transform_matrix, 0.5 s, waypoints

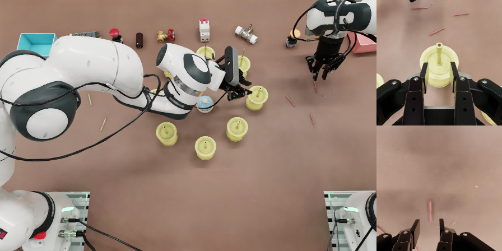R 493 -440 51, -43 -4 -90, 7 -100 1, 32. L 414 -151 128, -2 -79 -62, -100 2 1, 31. Camera -36 21 1051, 32 4 -95, 0 -100 -4
right matrix: 0.898 0.074 -0.434 0.493 0.063 -0.997 -0.040 -0.440 -0.435 0.009 -0.900 0.051; gripper: 0.032
left matrix: -0.004 -1.000 -0.017 0.414 -0.617 0.015 -0.787 -0.151 0.787 0.008 -0.617 0.128; gripper: 0.031

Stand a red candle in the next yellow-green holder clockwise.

right matrix: 0.904 0.052 -0.424 0.477 0.045 -0.999 -0.025 -0.440 -0.425 0.004 -0.905 0.025
left matrix: -0.003 -1.000 -0.015 0.413 -0.617 0.013 -0.787 -0.178 0.787 0.007 -0.617 0.098; gripper: 0.032
